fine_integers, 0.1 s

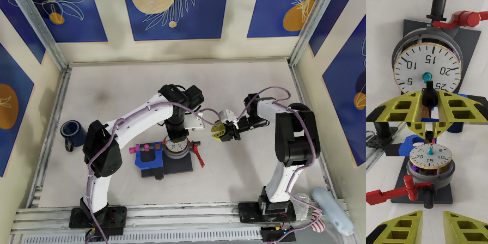R 274 -128 124, -12 93 -35, 99 13 -1, 17. L 253 15 146, 1 1 -100, -96 -27 -1, 13. Camera -175 -7 977, 51 0 -86, -3 -100 -1
27423,-12772,12374,-13600,-15360,-9334,1731,25285,1519,14563,-24883,18950,6,1300

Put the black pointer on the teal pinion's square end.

27429,-12765,12371,-13613,-15366,-9319,1670,25589,1525,13944,-24974,18805,-193,0
